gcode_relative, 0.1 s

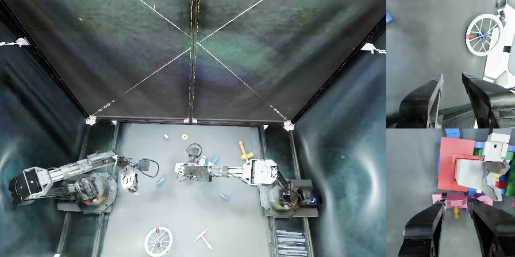R 121 -9 45, 27 -4 -96, -15 -99 0, 25. L -4 241 151, -48 -37 -79, -79 -21 58, 26. Camera -202 5 1269, 43 -2 -90, 2 -100 3

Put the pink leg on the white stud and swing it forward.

T1 G91 G1 X-2.3 Y0.4 Z0.2 A-0.2 B0.0 C3.7 S0.0
